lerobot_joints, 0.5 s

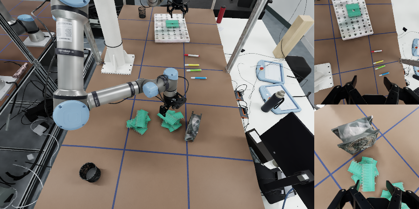R joints 57 -92 107 -81 118 79, 466 -576 122, 4 -13 -99, -64 -76 8, 88. L joints -46 -151 -109 -50 -115 -137, 493 85 399, 13 1 -99, 97 -20 12, 88. Camera 419 -1140 1004, -3 57 -82, 100 7 1
{"right_j1.pos": 56.9, "right_j2.pos": -91.9, "right_j3.pos": 106.9, "right_j4.pos": -81.1, "right_j5.pos": 118.2, "right_j6.pos": 78.9, "right_grip.pos": 100, "left_j1.pos": -46.4, "left_j2.pos": -150.6, "left_j3.pos": -108.9, "left_j4.pos": -50.2, "left_j5.pos": -114.8, "left_j6.pos": -137.4, "left_grip.pos": 100}

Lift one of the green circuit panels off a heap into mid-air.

{"right_j1.pos": 56.9, "right_j2.pos": -91.9, "right_j3.pos": 106.9, "right_j4.pos": -81.1, "right_j5.pos": 118.2, "right_j6.pos": 78.9, "right_grip.pos": 100, "left_j1.pos": -40.6, "left_j2.pos": -159.1, "left_j3.pos": -110.6, "left_j4.pos": -45.2, "left_j5.pos": -112.4, "left_j6.pos": -153.7, "left_grip.pos": 100}
